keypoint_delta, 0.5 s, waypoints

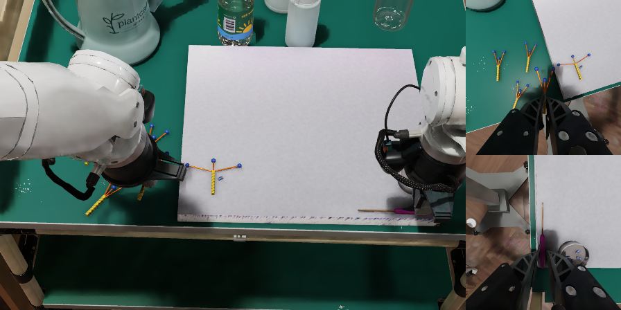R 269 835 480, 0 100 0, 2 0 100, 18. L -117 799 495, 11 97 22, 95 -4 -32, 4. Camera 870, 1 83 56, 100 -1 0

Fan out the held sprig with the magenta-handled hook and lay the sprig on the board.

R500505500500500504500500495 L500487494501496512510496510
